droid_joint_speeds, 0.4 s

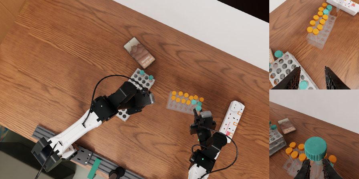R joints -6 79 43 10 -38 -19, 398 -188 216, 77 53 -35, 58 -81 3, 14. L joints -26 83 72 -35 19 19, 342 27 247, 46 -55 -69, -78 -62 -3, 32. Camera 159 -11 1470, 16 8 -98, 44 -90 0

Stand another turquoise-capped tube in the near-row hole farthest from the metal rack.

[-0.01, 0.25, -0.12, 0.41, 0.06, 0.04, 0.90, -0.09, -0.03, -0.63, 0.63, -0.50, -0.49, 0.64]
